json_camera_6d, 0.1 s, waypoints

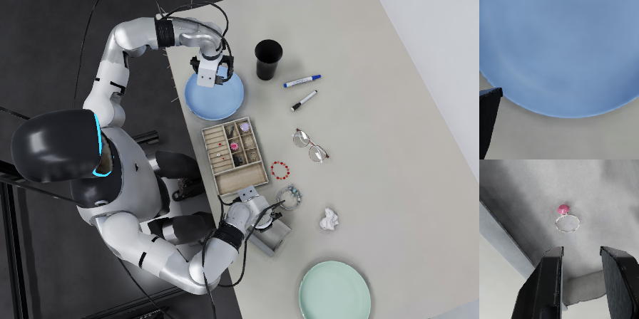R 66 184 845, 14 41 90, 89 -46 7, 20. L -76 -253 897, -1 26 97, -99 -16 3, 83. Camera 913, 0 -26 -97
{"right": {"position": [0.066, 0.184, 0.845], "rotation": [-0.443, -0.787, 0.429, 0.886, -0.459, 0.073], "gripper": 0.020}, "left": {"position": [-0.076, -0.253, 0.897], "rotation": [-0.161, 0.953, -0.256, -0.987, -0.159, 0.030], "gripper": 0.083}}

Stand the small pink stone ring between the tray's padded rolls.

{"right": {"position": [0.059, 0.185, 0.848], "rotation": [-0.618, -0.597, 0.512, 0.756, -0.630, 0.178], "gripper": 0.021}, "left": {"position": [-0.076, -0.252, 0.897], "rotation": [-0.162, 0.952, -0.259, -0.987, -0.159, 0.035], "gripper": 0.083}}
